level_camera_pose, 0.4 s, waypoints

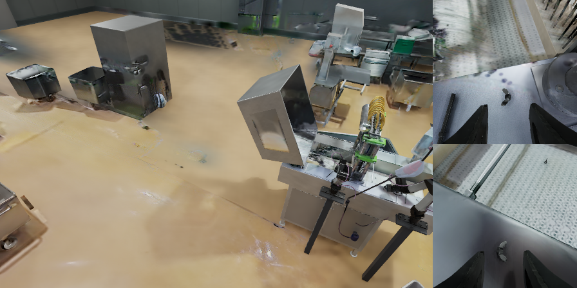R 1563 1705 1514, 1 68 74, 100 0 -1, 31. L 1205 1684 1695, 46 69 56, 77 0 -64, 32. Camera 1912, 0 62 78, 100 0 0
R891926629501568574600500499031 L801921674546569556577500436032

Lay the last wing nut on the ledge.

R902921652508565576598508482032
